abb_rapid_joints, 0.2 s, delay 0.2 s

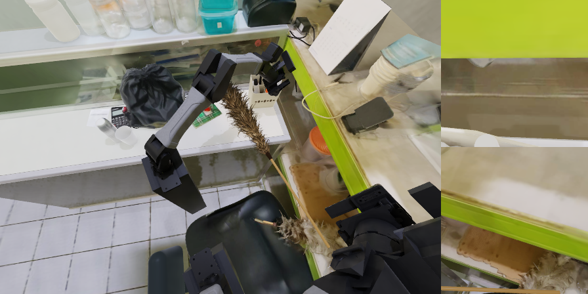R joints -1 72 72 -41 -1 -1, 339 -214 383, 76 0 -65, 0 -100 0, 74. L joints 16 154 128 -20 19 27, 626 355 124, 72 -13 -69, -27 -96 -10, 73. Camera 87 -91 778, 21 39 -90, 88 -47 0
T_ROB_R: MoveAbsJ [-1.1,72.0,72.2,-41.1,-0.7,-0.9], vmax, fine, tool0;
T_ROB_R: g_MoveTo 74.0;
T_ROB_L: MoveAbsJ [16.3,153.9,127.7,-20.2,18.8,26.8], vmax, fine, tool0;
T_ROB_L: g_MoveTo 72.7;

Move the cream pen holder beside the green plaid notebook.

T_ROB_L: MoveAbsJ [16.4,156.2,129.0,-18.6,19.0,26.0], vmax, fine, tool0;
T_ROB_L: g_MoveTo 73.1;
